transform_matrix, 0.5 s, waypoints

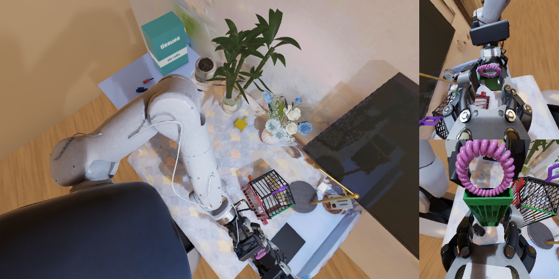R 353 -164 213, -17 94 -30, 96 23 16, 68. L 335 -160 293, 32 -89 -33, -91 -20 -36, 44. Camera 230 -11 1020, 15 33 -93, 91 -41 0
right matrix: -0.222 0.960 -0.170 0.353 0.256 0.226 0.940 -0.164 0.941 0.165 -0.296 0.213; gripper: 0.068
left matrix: -0.251 -0.912 0.323 0.335 -0.413 -0.201 -0.888 -0.160 0.875 -0.357 -0.327 0.293; gripper: 0.044

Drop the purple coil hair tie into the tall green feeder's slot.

right matrix: -0.222 0.960 -0.170 0.353 0.257 0.226 0.940 -0.164 0.941 0.165 -0.297 0.213; gripper: 0.052
left matrix: -0.251 -0.912 0.325 0.336 -0.415 -0.202 -0.887 -0.159 0.874 -0.358 -0.328 0.289; gripper: 0.036
